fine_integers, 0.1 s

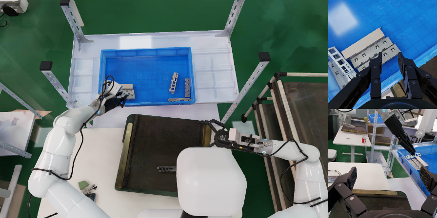R 392 -64 539, 22 97 -9, 96 -20 18, 99. L 664 285 421, 71 -28 -65, -51 -84 -18, 27. Camera 59 58 1363, 48 1 -88, 1 -100 -1
39210,-6378,53938,-13686,-13158,-14466,9860,66406,28546,42075,26638,-8563,12899,2697

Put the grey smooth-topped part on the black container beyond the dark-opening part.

39210,-6378,53938,-13687,-13158,-14466,9860,68951,29648,41230,27095,-8039,13514,2814
